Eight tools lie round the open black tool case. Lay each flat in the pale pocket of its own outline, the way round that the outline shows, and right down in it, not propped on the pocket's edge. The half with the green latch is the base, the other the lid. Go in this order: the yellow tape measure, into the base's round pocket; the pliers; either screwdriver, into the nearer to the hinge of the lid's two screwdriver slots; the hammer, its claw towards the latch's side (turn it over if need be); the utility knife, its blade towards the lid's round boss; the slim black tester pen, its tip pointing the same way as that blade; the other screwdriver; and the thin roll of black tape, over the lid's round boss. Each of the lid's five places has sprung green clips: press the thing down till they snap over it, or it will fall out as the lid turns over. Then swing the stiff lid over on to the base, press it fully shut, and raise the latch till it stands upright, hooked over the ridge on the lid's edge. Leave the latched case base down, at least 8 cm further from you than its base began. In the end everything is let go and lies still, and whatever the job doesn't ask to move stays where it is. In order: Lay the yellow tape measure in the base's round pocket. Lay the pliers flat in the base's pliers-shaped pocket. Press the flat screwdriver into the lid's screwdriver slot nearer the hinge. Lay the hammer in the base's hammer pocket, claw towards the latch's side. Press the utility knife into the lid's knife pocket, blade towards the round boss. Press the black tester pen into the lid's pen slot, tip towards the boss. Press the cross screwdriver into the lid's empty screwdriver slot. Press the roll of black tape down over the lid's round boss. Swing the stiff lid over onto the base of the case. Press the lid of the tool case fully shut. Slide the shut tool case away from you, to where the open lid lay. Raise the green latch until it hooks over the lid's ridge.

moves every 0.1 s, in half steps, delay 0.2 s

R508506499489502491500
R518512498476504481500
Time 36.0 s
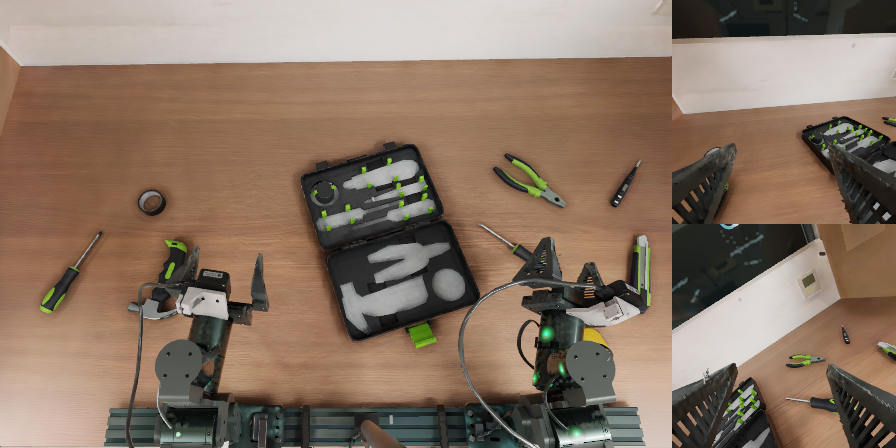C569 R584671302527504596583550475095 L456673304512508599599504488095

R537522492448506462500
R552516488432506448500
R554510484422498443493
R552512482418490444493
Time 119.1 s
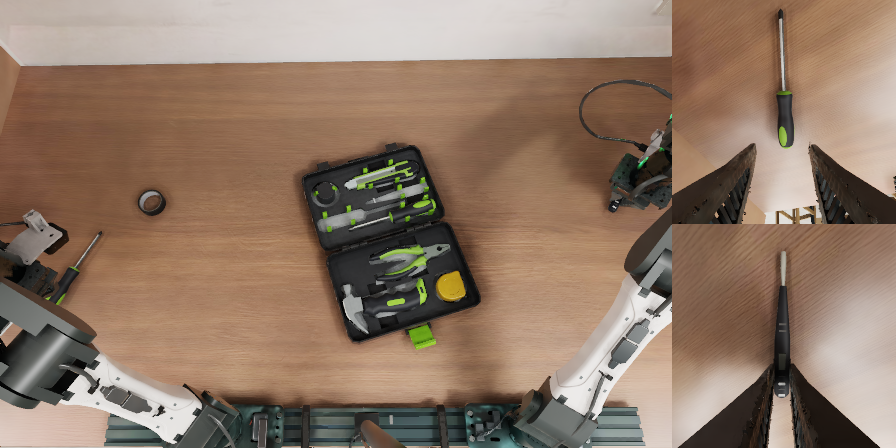C569 R637718345502600503582500443016 L364704299494600505588508453054

R347422535511382495490
R331432531512368499490
R330440529512364501490
R340442528514366502490
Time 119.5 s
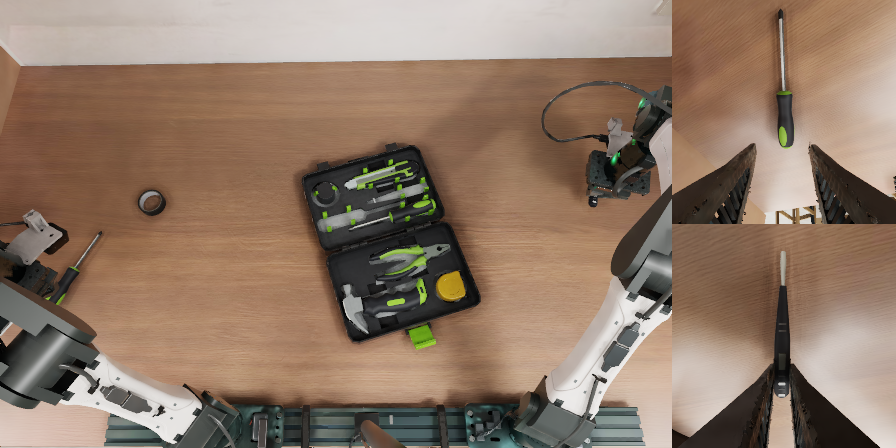C569 R619713347501600502599500483016 L364704299494600505588508453054

R344442526514370502490
R346442527516372504490
R346444525515374506490
R341444520515370508490
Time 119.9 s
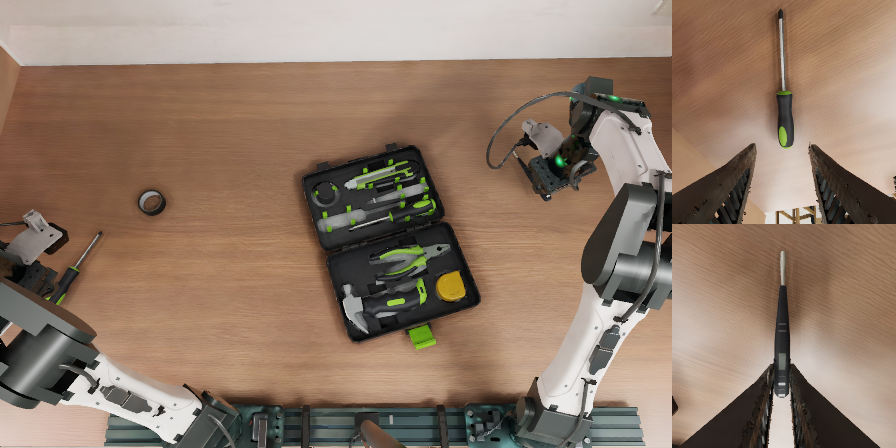C569 R593712349496600501588503547016 L364704299494600505588508453054

R332442523517366510490
R327440530519364512490
R325448532518364514490
R342474522515382514490
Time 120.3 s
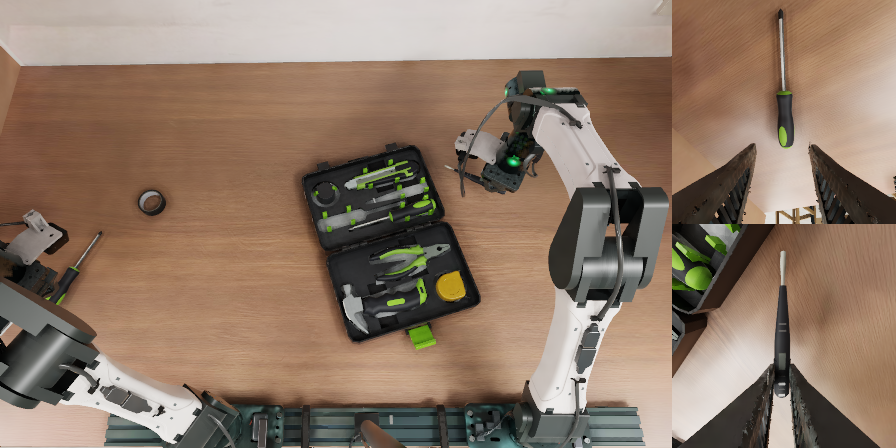C569 R569708349493600498541505591016 L364704299494600505588508453054

R362492512511400513490
R395506504507432511490
R415512500507458509490
R437508501507476507490
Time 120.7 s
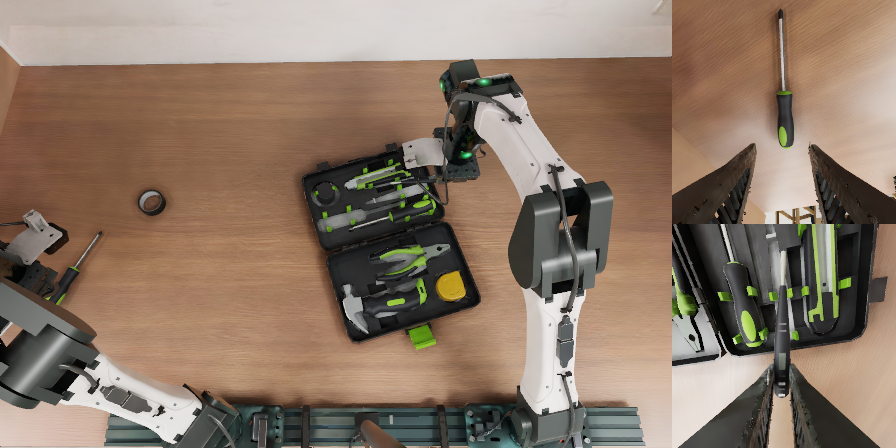C569 R545707351490599496485502599016 L364704299494600505588508453054

R452506498505488507490
R466502494501492506490
R476498495499494506490
R480492500501496506490
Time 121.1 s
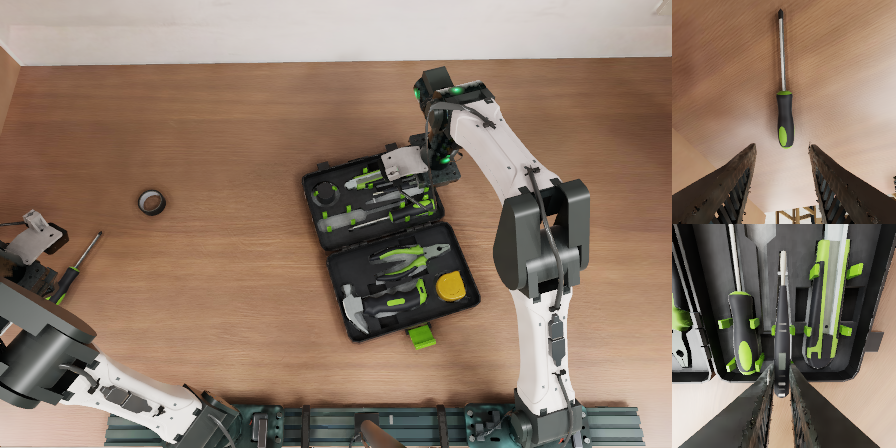C569 R538710351489599497473500596016 L364704299494600505588508453054

R480492500501496506490
R480492500501496506490
R480492500501496506490
R482492500502496504490
R486492500
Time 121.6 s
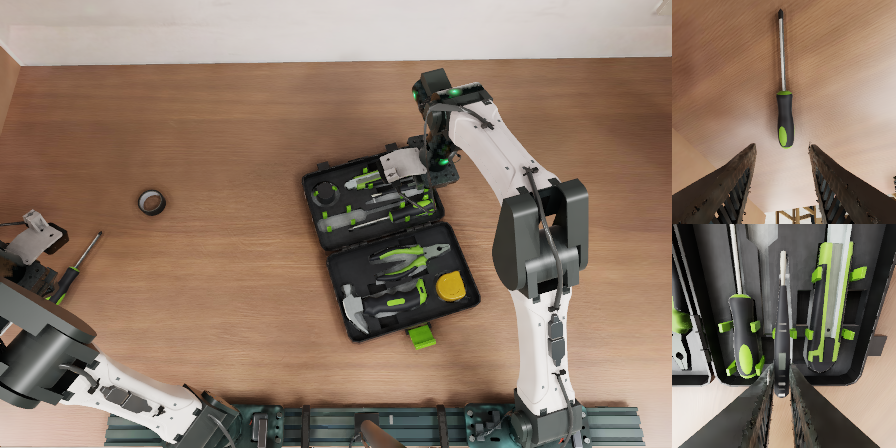C569 R537711350488599497472500596016 L364704299494600505588508453054

R492492503
R497492506
R499492506
R499492506
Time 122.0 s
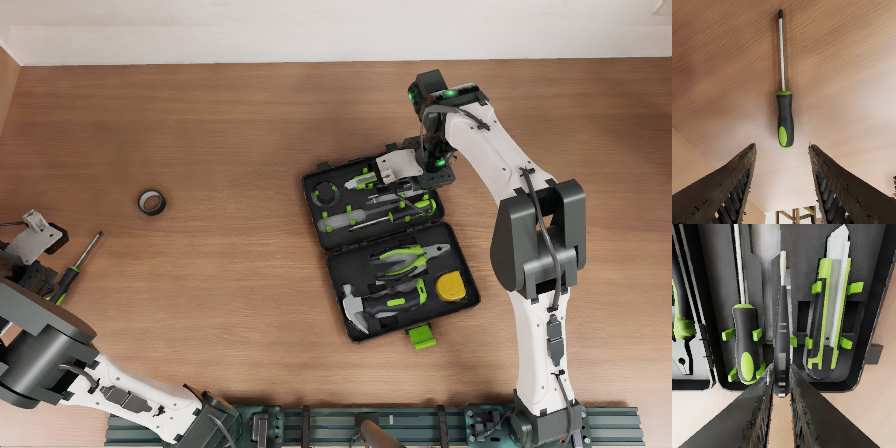C569 R535711350487599496471500596016 L364704299494600505588508453054

R500494504
R500494504
R502496502
R502496502
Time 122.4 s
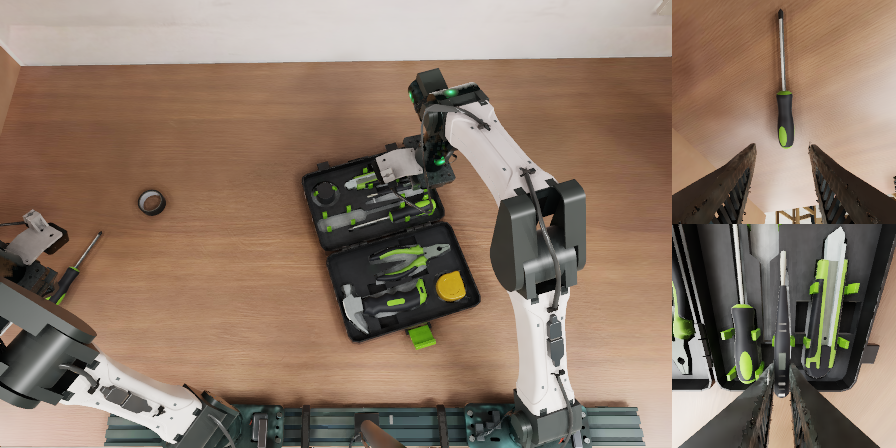C569 R535710350487599497471499596016 L364704299494600505588508453054

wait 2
R500500502 L496516496498496498500
R496500504 L491532491496492496500
R496500504502500500490 L489558489495490491495
R494502503 L487578486493488489495
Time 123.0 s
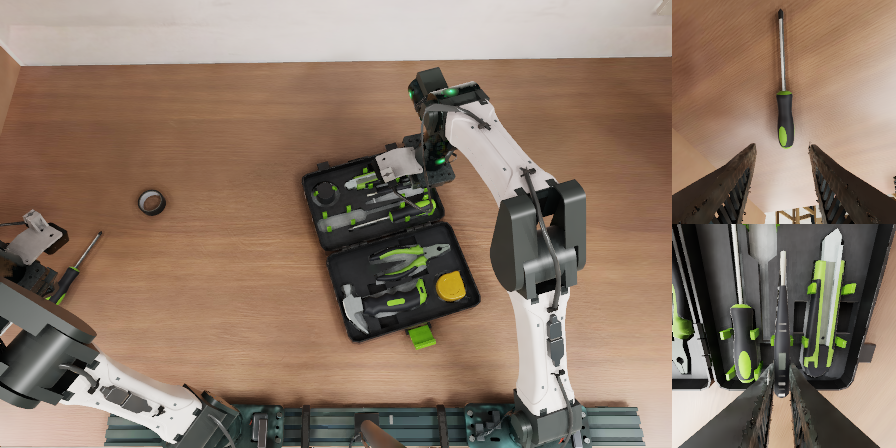C569 R535710351486599498471498596016 L364705299494600505588507453054

R496506498 L491570489493490489500
R496508498 L495558493495492491500
R498514496 L494532497498494498500
R499522494496500500490 L492514501
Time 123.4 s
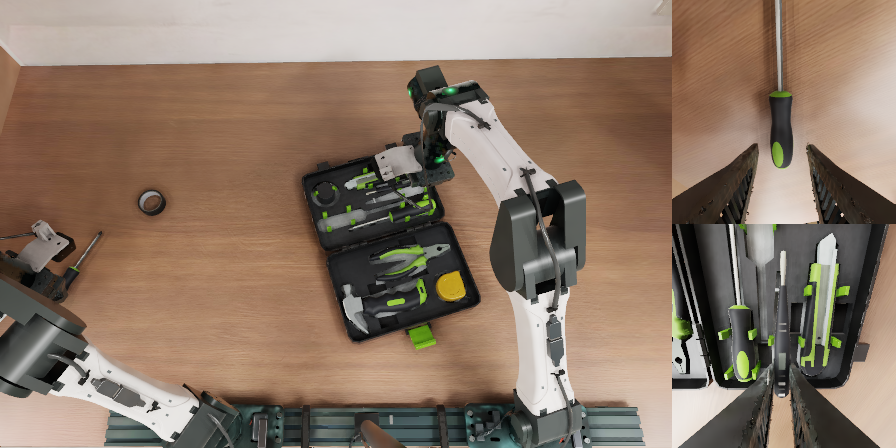C569 R534709351486599498470498595016 L363715298500600501590501456050

R501530488492500497490 L494506499
R502540484488500497490 L494506497
R502546482486500496490 L494506497
R502544484488500497490 L494506497
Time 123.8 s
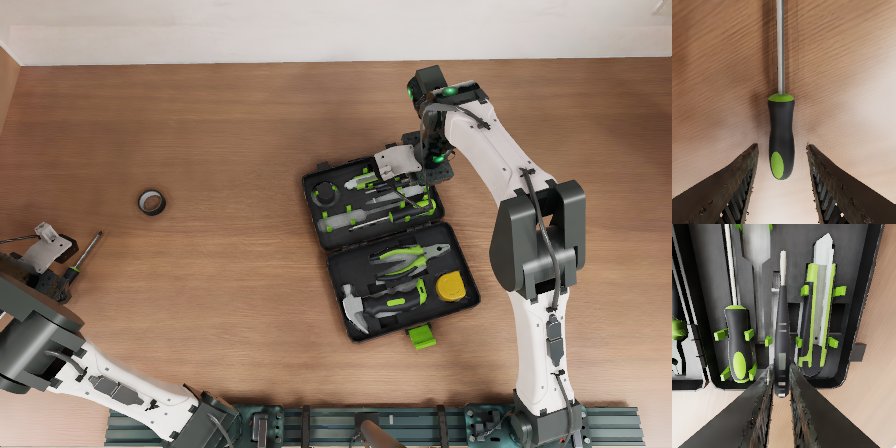C569 R534710352486599499470497595016 L363718298501600500590499457050

R501532488492500497490 L496504498
R501524490492500499490 L498504498
R501526488492500499490 L500504500
R499528492494500499490
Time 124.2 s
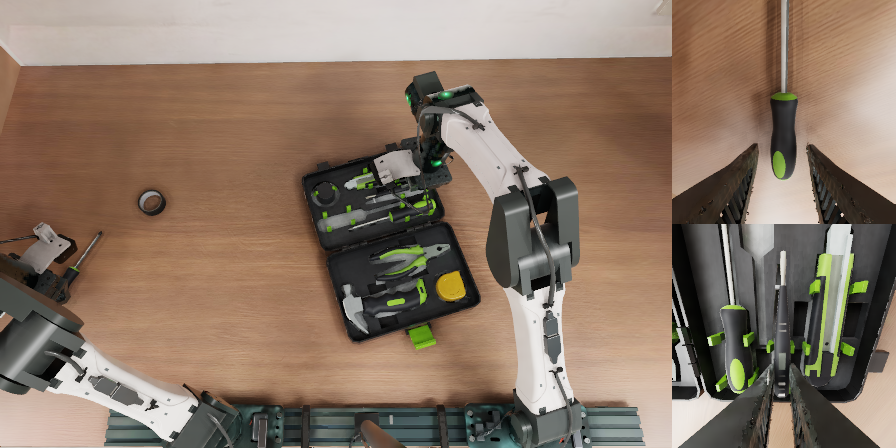C569 R534714351487599496470500595016 L362718297501600500591500458050

R499526494
R499530494
R499528494
R501528492
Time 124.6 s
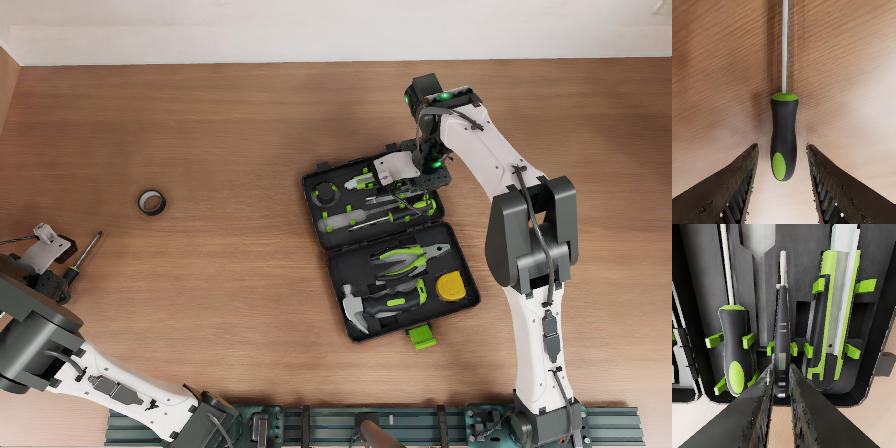C569 R534715351487599495470501595016 L362718297501600500591499458050

R499524492
R499524492
R501524492494500499490
R501522492494500499490
R499520492
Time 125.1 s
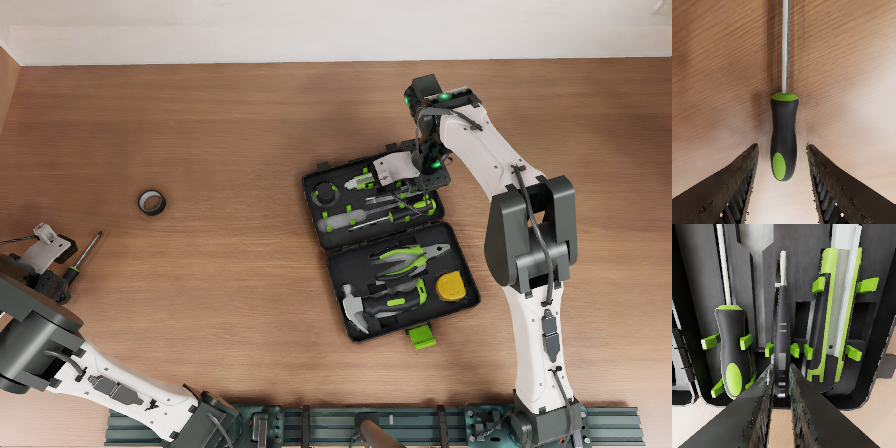C569 R534716351487599495470501595016 L362718297501600500591499458050

R501512494
R501508494
R501508494
R501508494
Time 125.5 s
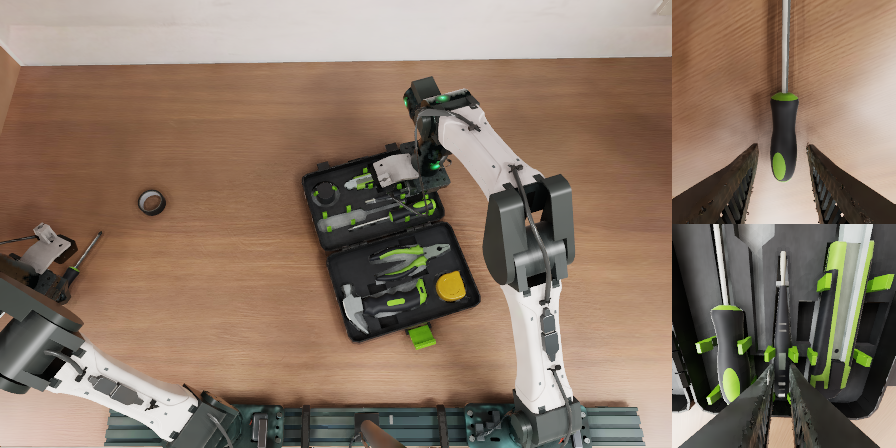C569 R534717350487599493470503595016 L362718297501600500591499458050

R501508494
R501508494
R501508494
R501508494
R501506494
R501508494
R501508494
R500504498 L500500500500500500460
R500500500500500500490 L500500500500500500460
R500500500500500500514 L500500500500502500472
R500500500500500500514 L500500500500502500474
R500500500500500500511 L500500500500500500474
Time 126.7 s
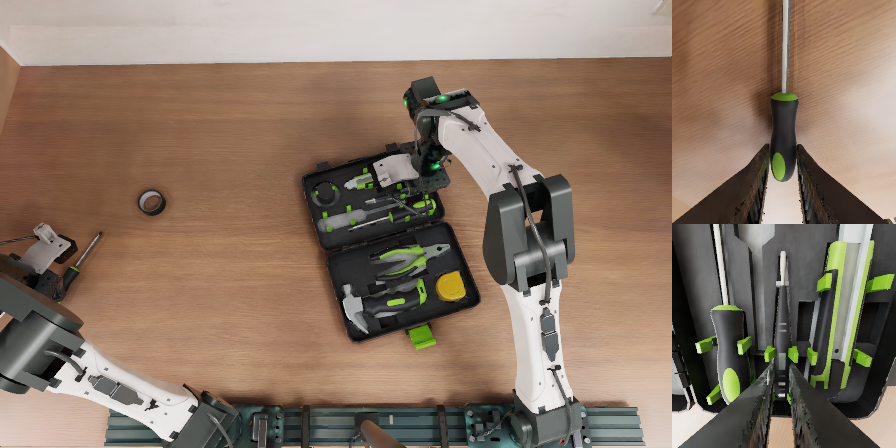C569 R534718350487599493470503595017 L362718297501600500591499458027

R501500494 L500500500500500500474
R503500494
R503500492
R501500494
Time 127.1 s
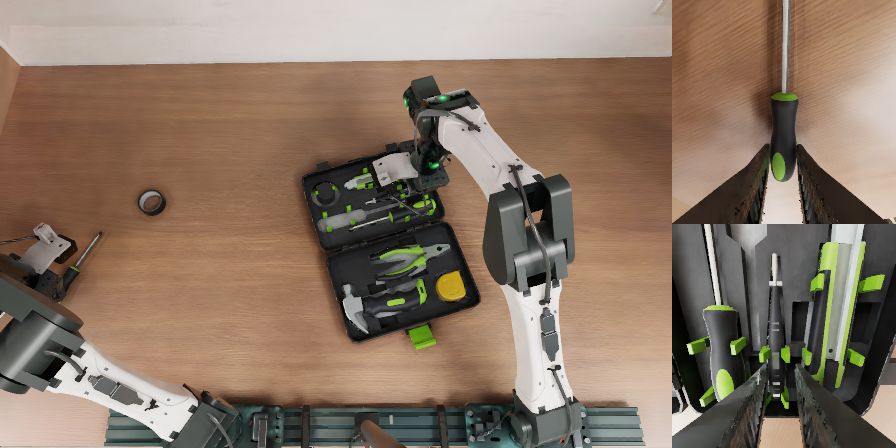C569 R534718352487599495470501595028 L362718297501600500591499458027

R500500496
R500500496
R500500496
R500500496
hold
R499494506
R500494504
R499494506
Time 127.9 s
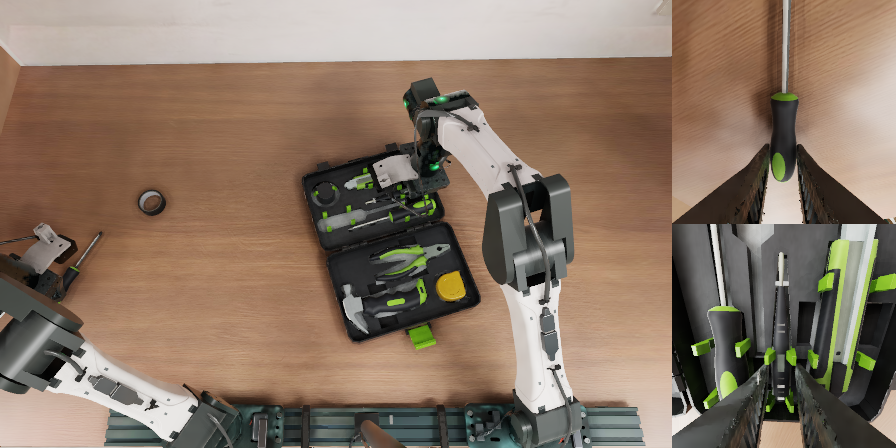C569 R534718350487599493470503595029 L362718297501600500591499458027

R500494504
R499494506
R499494506
R499494506
R499484506 L500486500
R499476506506500501500 L500472500
R499448506510500503500 L508442503500502500490
R499424510514500504500 L513416510502504502490
R509394509514504504500 L549414526505512507490
R519366512516508504500 L582416544509520511490
R562356507520526502511 L627432555509526509490
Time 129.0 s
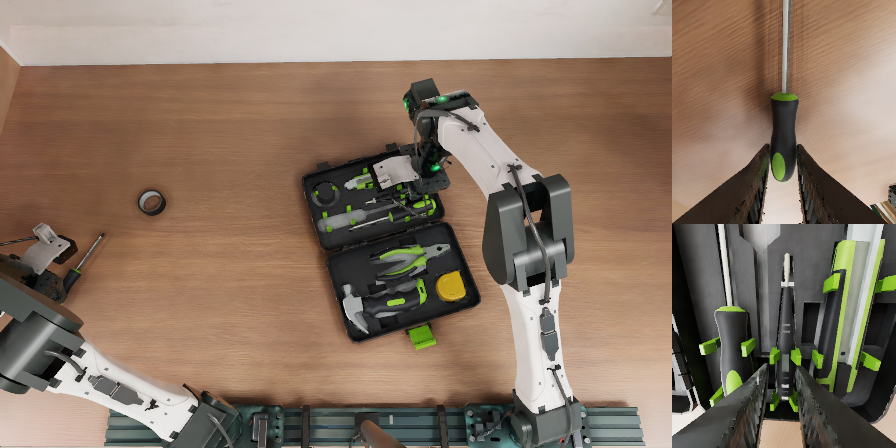C569 R535717349488599491470505595029 L365715296505600497591494458027

R598368507524542501511 L649454553507526505490
R642388490525560497516 L656470548506524503490
R662408474521568494511 L656472548508524501490
R656426454519570492515 L653470550510522503490
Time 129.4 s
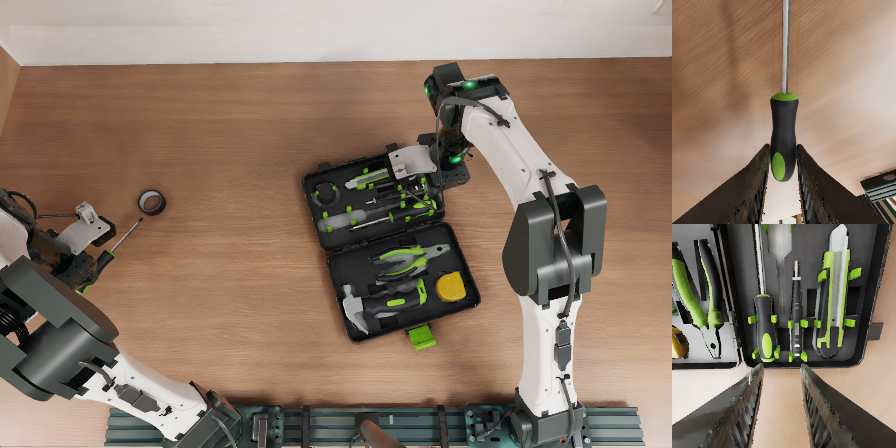C569 R543702346487599495481503598042 L386708304502600498582497443027

R645434444517568490510 L653472550510522501490
R637444427517570490515 L658474548510520501490
R634452419517572490511 L656476546508520499490
R626464404517574488516 L652476544508518499490
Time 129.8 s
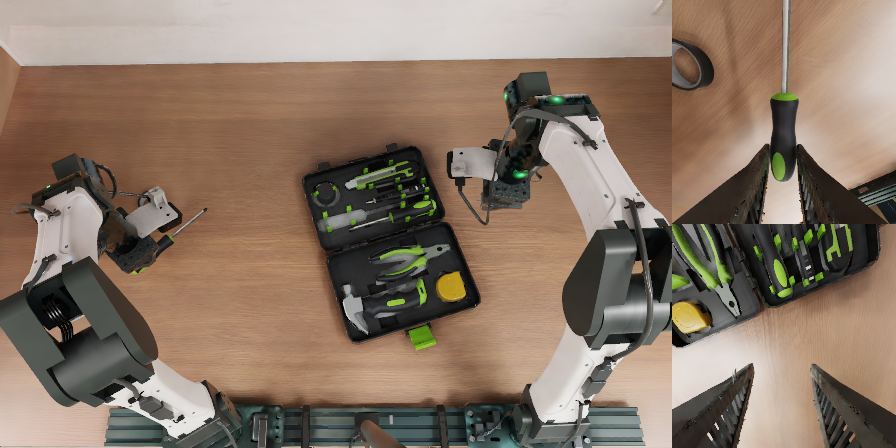C569 R567695337489599503515499599062 L412706313501600499570498429027

R619474397517576488511 L644476541508516499490
R603486389517574488515 L646474541508516499490
R593494390517572488510 L650472547510516497490
R570496413514558487509 L653470556510518497490
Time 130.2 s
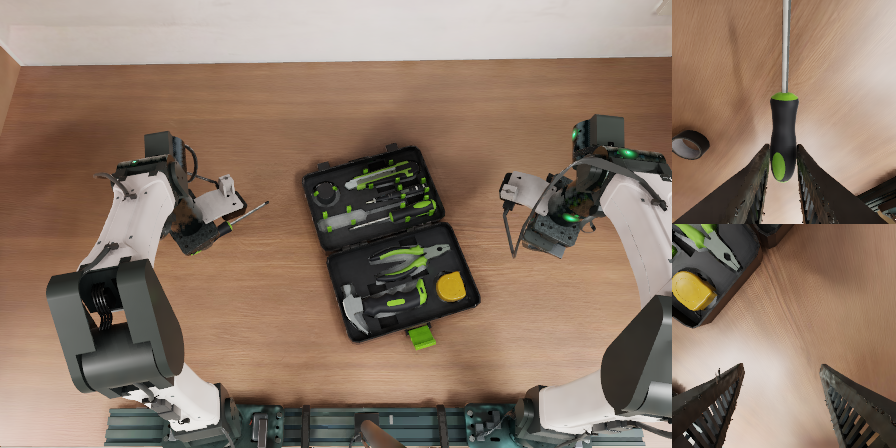C569 R584693321495599509546494589080 L434706320501600499559499419027

R553494438511546489500 L653478556506518497490
R535488472511530489500 L653484552504518498490
R525484491511518491500 L654484548504518498490
R520480504511512491500 L642488543504516498490
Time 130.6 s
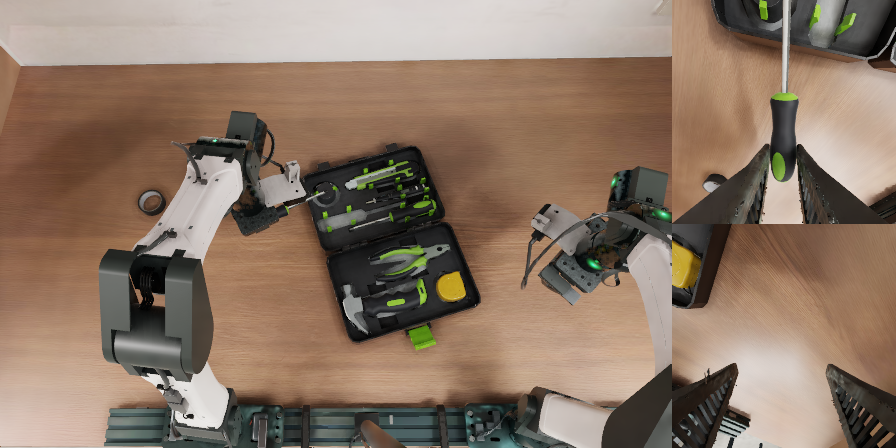C569 R594696305501599513570490571094 L460703329501600504545503411027

R520480504509510491500 L631494535504514498490
R520480504509508491500 L601510516502508498490
R518480504509508493500 L577522499
R516484504509506493500 L547520491
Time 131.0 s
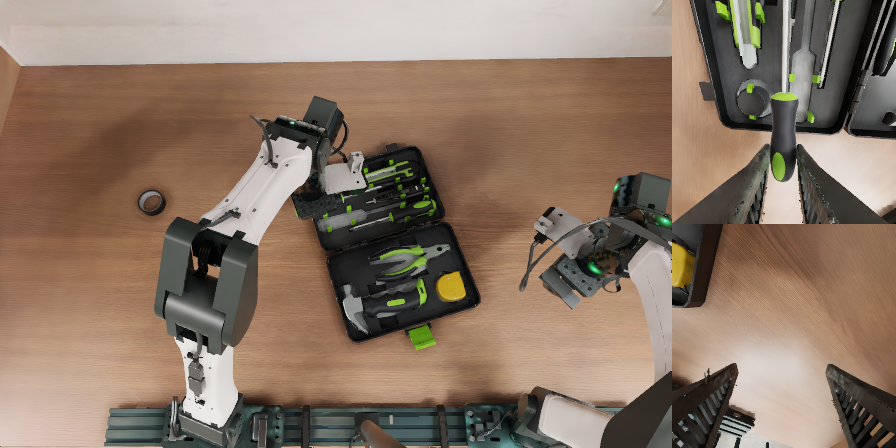C569 R595696303503599514573489567094 L488704336503600504531503405027

R510490503504504496500 L533514494
R504496500 L517506496
L507504493
L501504492
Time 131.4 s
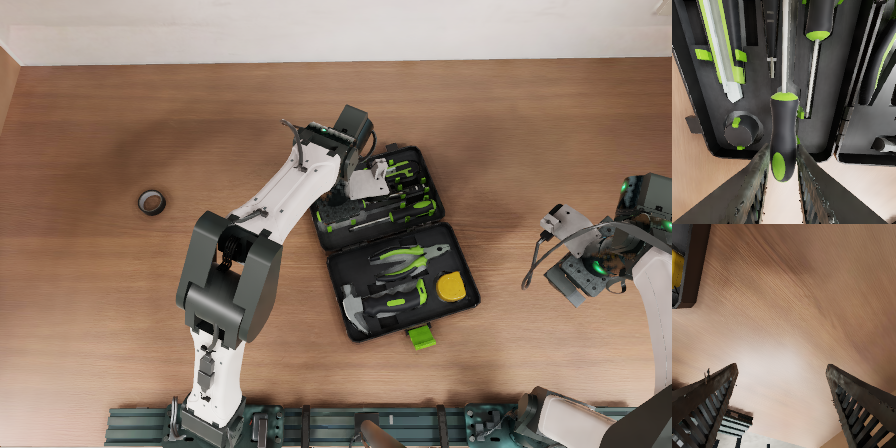C569 R597694304506598517575484565094 L496708335503600504530503405027

L501504494
L501504494
L501504494
L501504494
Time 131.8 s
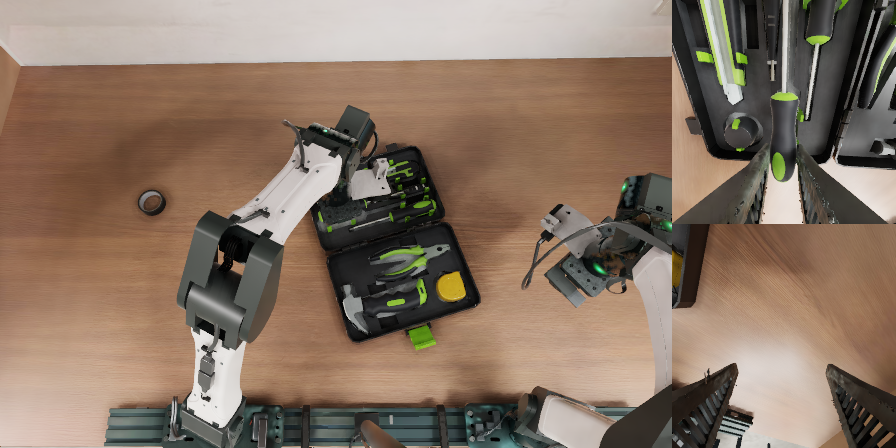C569 R597694304506598517575484564094 L497708335503600505531504405027

L500502496
hold
hold
hold
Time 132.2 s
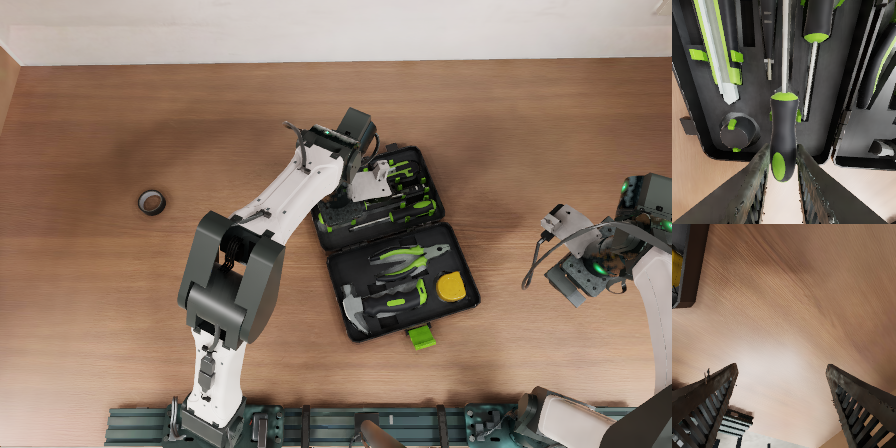C569 R597694304506598517575484564094 L497708335503600504531503405027

hold
L502498502502502500490
L502498504
L502500504
hold
L502504502
L500512500498502500490
L498520496496502502490
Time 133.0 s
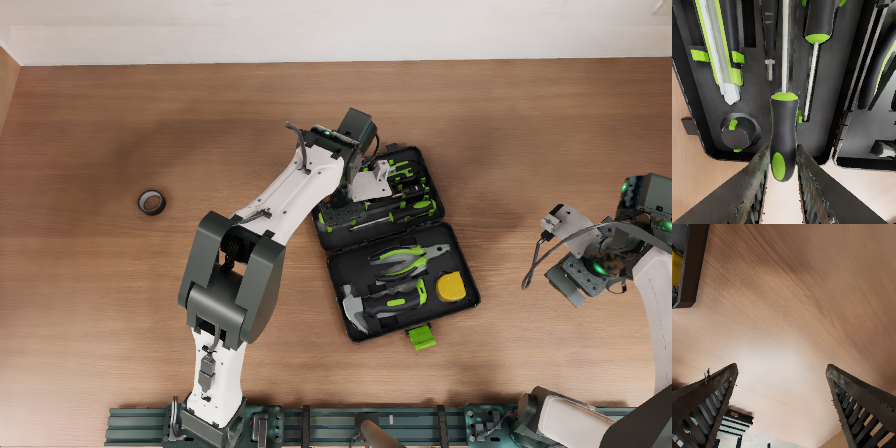C569 R597694304506598517575484564094 L497709335503600505531504405027

L497528494492502503490
L497530494492502503490
L497530494492502503490
L497526494492502503490
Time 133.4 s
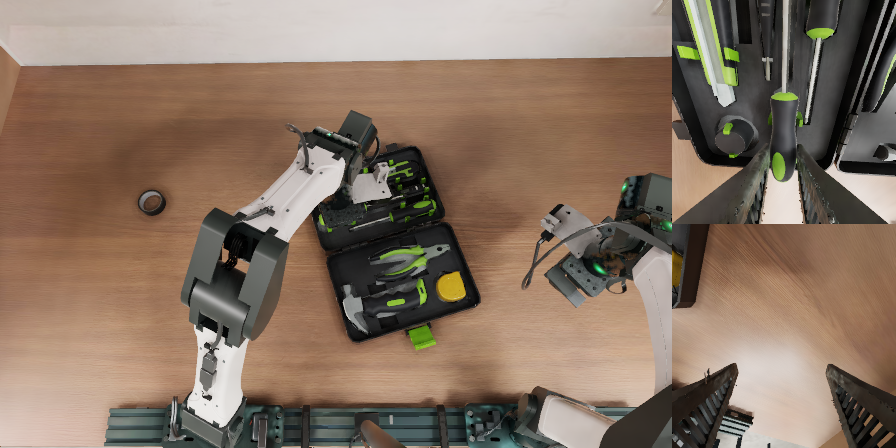C569 R597694304506598517575484564094 L497711335502600504531503405027

L497526494492502503490
L497528494492502503490
L497528494492502503490
L498520496494502501490
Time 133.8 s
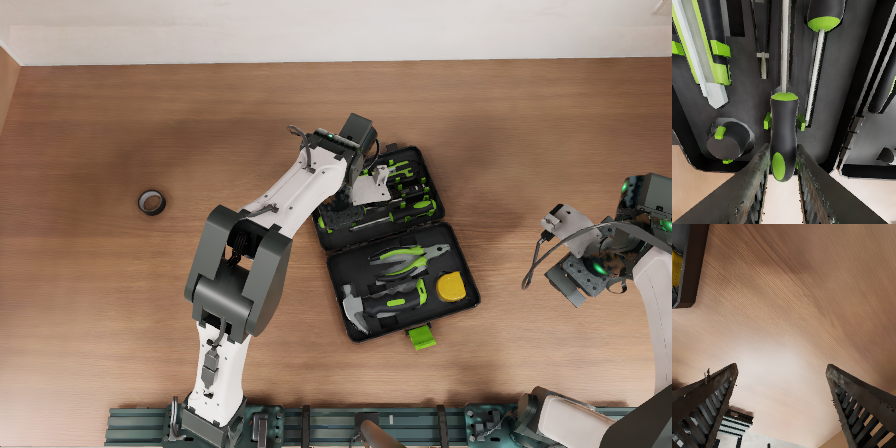C569 R597694304507598517575484564094 L496714334500600501531501405027

L500512500
L502512502
L502512502
L502512502
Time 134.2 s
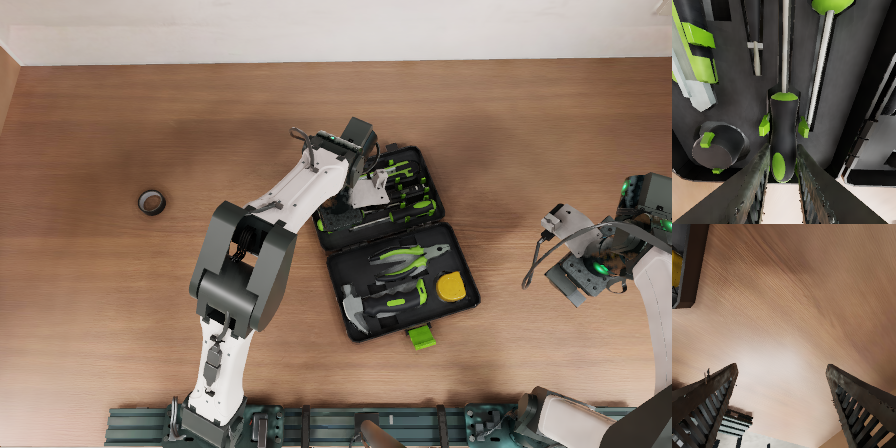C569 R597694304507598517575484564094 L496716334499600500531500405027

L502512502
L502512502
L502510502
L502510500
L502510500
L502510500
L502510500
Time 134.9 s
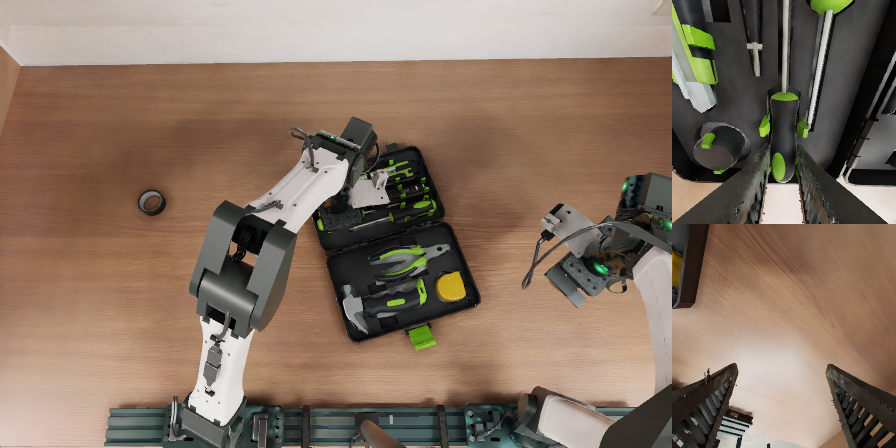C569 R597694304506598517575484564094 L496716334499600500530500405027

L502510500
L502510500
L502510500
L502510500
L500514500
L500516500
L500520498
L500522498494500499490
L500522498
L500522498
L500522496
L500522496
L500522496
L500522496
L500522496
L500522496
L500522496
L500522496
L500522496
L500522496
L500522496
L500510498498500500490
L500500500500500500490
L500500500500500500516
L500502500500500500516
L500502500500500500513
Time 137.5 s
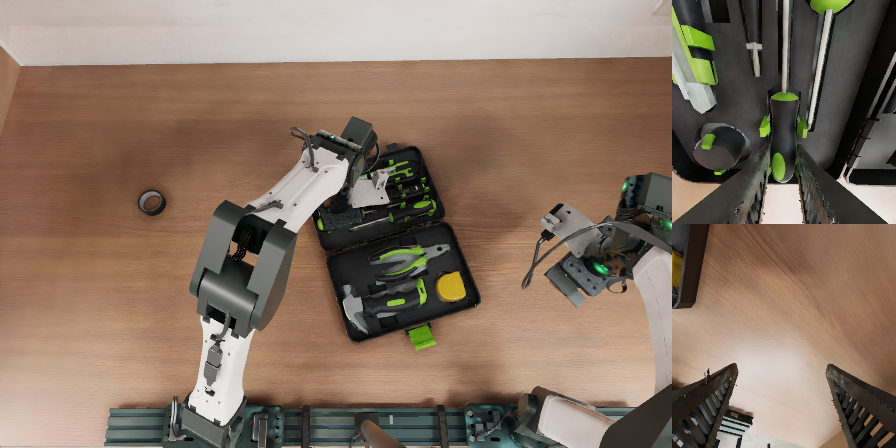C569 R597694304506598517575484564094 L496716334499600500530500404027

L500496500
L500494500
L500494500
L500484500
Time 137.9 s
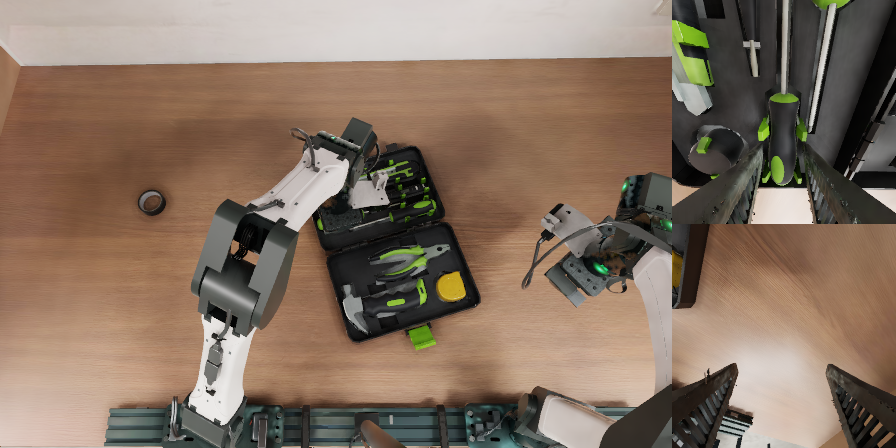C569 R597694304506598517575484564094 L496717334498600499530499404041

L500474500504500498500
L500452502508500497500
L500428502511500495500
L494402503513496493500
L487382507513494493500
L456394517513480493505
L424410528515466494505
L378434532513448493508
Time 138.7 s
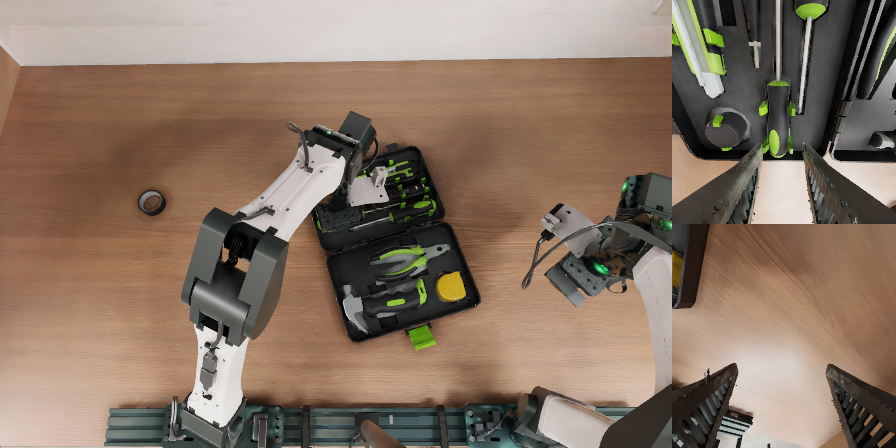C569 R597694304506598517575484564094 L494709332499600500530500405042

L350450527511438495505
L337464517506434497508
L337470514504432496506
L345470514506434497508
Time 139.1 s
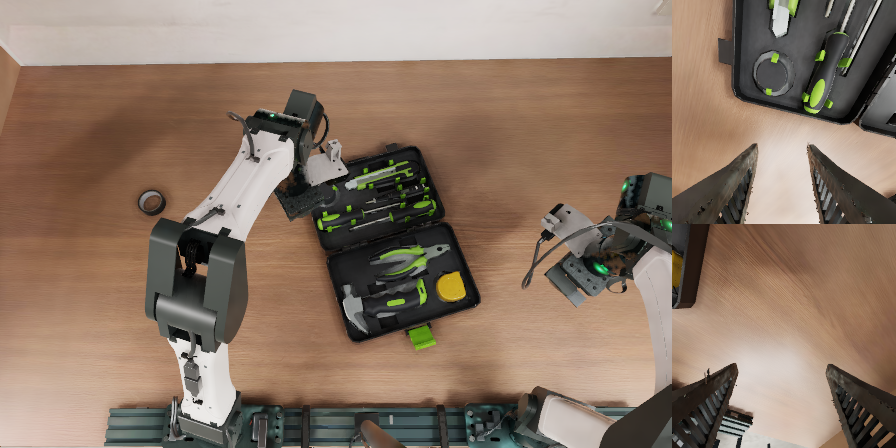C569 R597694304506598517575484564094 L474702337499600503554503416052

L352470513508438497505
L353468515508436497508
L349466519508436497506
L348466527510434497507
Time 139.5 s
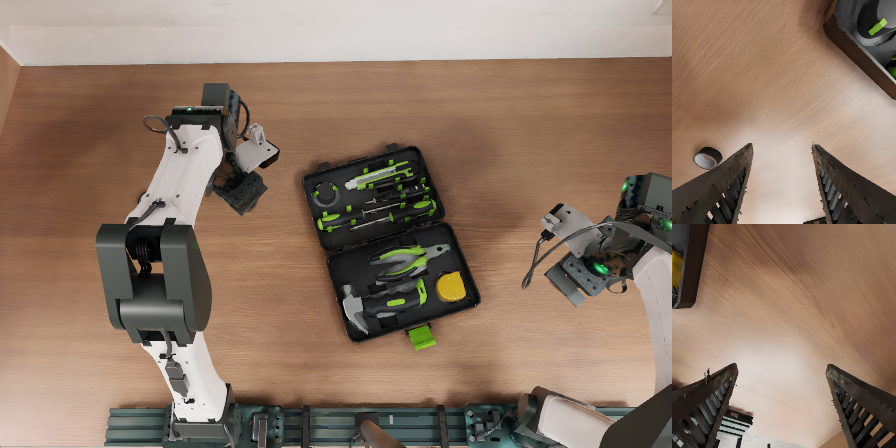C569 R597694304506598517575484564094 L451702340498600503578503437061

L352480523506436497505
L359492520503438494507
L361494520503438494505
L391508518505450494500
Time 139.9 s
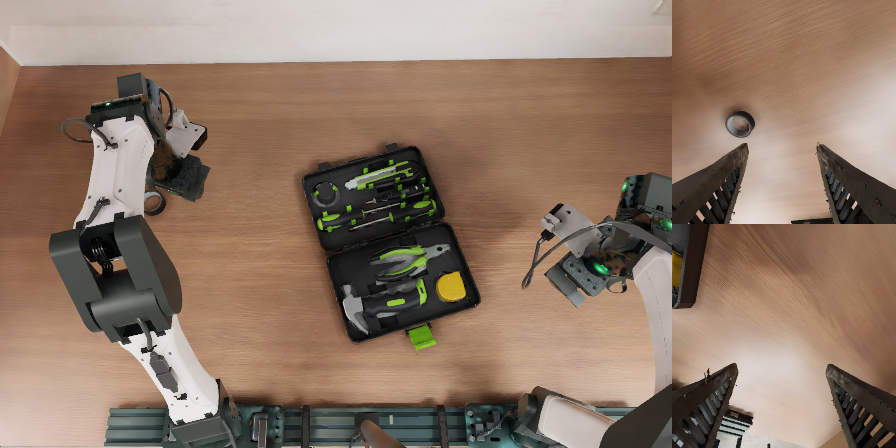C569 R597694304506598517575484564094 L424698343496600507594506468070

L424520513506462497500
L467526508504480496500
L487522511504490496500
L497510506504494496500
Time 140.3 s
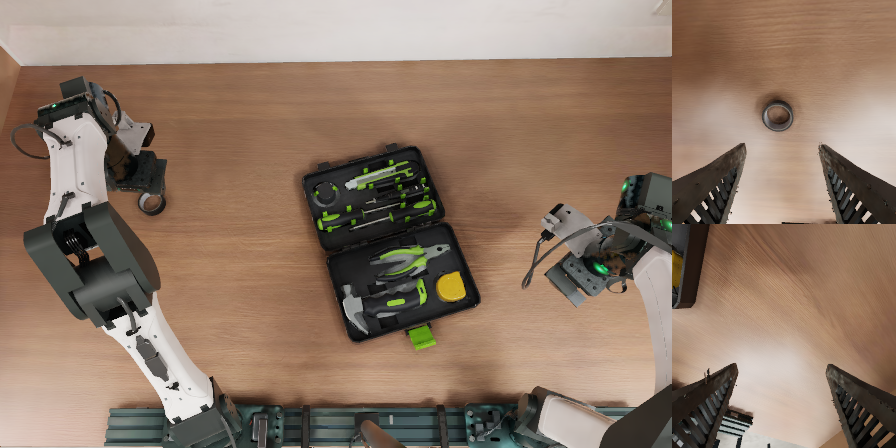C569 R597694304506598517575484564094 L404702344496600504600504496075

L500506500502496496500
L500504496
L500502496
L500502496
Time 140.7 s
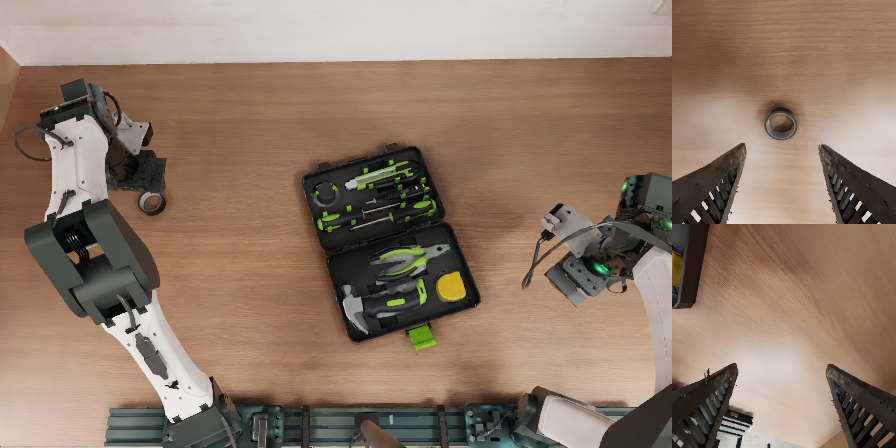C569 R597694304506598517575484564094 L403704346495600506600505498075

L500502496
hold
hold
hold
hold
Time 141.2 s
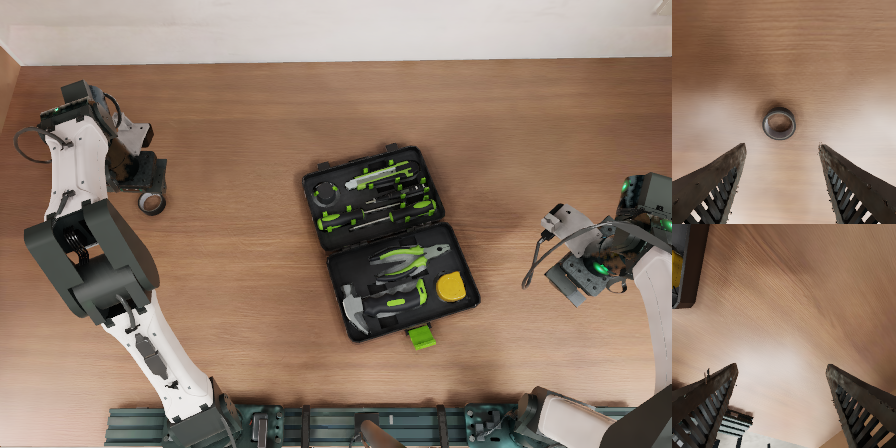C569 R597694304506598517575484564094 L403705346497600506600503498075

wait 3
L494512499498500500500
L488526499494500499500
L486552496490500497500
L486574498489500495500
L490566503490502497500
